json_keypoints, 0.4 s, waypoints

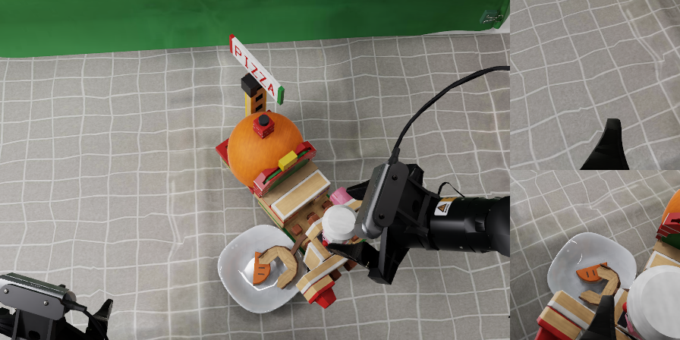R 308 -91 223, 30 64 -71, 91 -42 0, 71. L 241 249 170, 66 -24 -71, -35 -94 0, 58. Camera 94 41 929, 38 -3 -92, -7 -100 0
{"right": {"points": [272.9, -167.2, 308.1, 267.1, -71.5, 222.7, 349.8, -110.1, 222.6]}, "left": {"points": [162.3, 278.5, 255.0, 227.9, 213.0, 169.5, 254.8, 285.9, 169.6]}}

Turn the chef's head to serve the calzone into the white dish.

{"right": {"points": [248.4, -204.7, 330.2, 251.4, -108.8, 244.7, 330.4, -155.4, 244.4]}, "left": {"points": [162.5, 278.3, 255.1, 227.9, 212.8, 169.4, 254.9, 285.9, 169.6]}}
